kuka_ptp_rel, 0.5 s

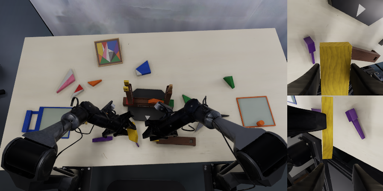R joints 33 95 -41 67 55 -15, 149 -11 122, -26 71 -65, -14 -70 -70, 33. L joints -17 95 -36 -62 50 6, 185 67 85, -13 -63 -76, 40 -74 54, 36. Camera 7 6 907, 37 0 -93, -3 -100 -1

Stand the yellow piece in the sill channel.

R: PTP_REL {A1 0.07, A2 0.02, A3 -0.04, A4 -0.05, A5 0.04, A6 0.02}
R: GRIP(34.6)
L: PTP_REL {A1 -1.57, A2 1.12, A3 1.63, A4 -4.56, A5 -1.40, A6 3.49}
L: GRIP(0.0)
